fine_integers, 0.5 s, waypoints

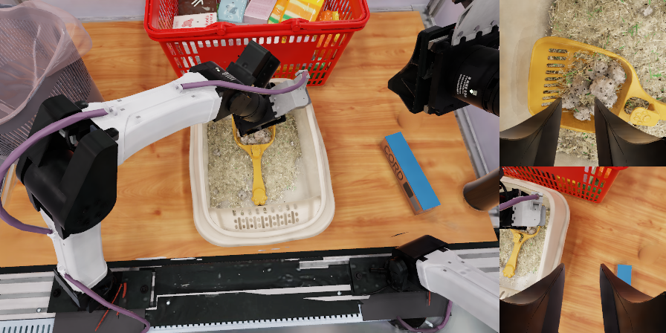R 241 -230 351, 81 26 -52, 31 -95 0, 31. L 345 -24 75, 30 -40 -87, -95 -23 -22, 34. Camera -34 5 717, 38 -2 -92, -5 -100 0
24060,-23039,35082,-25819,-4136,-14519,3138,34484,-2405,7533,22454,-18706,7593,3365

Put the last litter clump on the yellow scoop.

24071,-23069,35101,-25806,-4171,-14484,3108,30232,1525,10046,25163,-15967,3982,3464
